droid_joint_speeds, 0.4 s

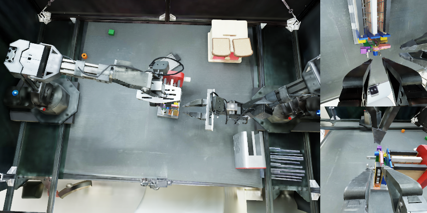R joints 17 -2 65 27 -54 -15, -43 -80 140, 7 97 -22, 100 -6 5, 15. L joints -4 14 -2 2 63 -91, -35 -5 164, 0 -26 -96, -9 -96 26, 17. Camera -277 1 1035, 26 2 -97, 4 -100 -1

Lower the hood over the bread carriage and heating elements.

[0.01, 0.01, 0.00, 0.02, -0.02, 0.01, 0.76, 0.00, 0.00, 0.00, 0.00, 0.00, 0.00, 0.73]
